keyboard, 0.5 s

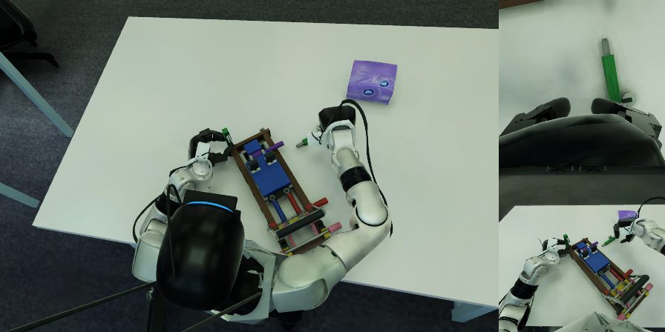R 91 852 500, -18 98 -4, -25 0 97, 22, tips -28 71 128, -28 101 123, -56 44 53. L -174 840 504, 84 26 48, -50 1 87, 23, tips 23 67 122, 28 101 123, 53 40 49. Camera 902, -12 88 45, 99 14 0

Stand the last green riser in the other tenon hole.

R> a31 r1 w23 i3 q9 l8 z7 L> z6
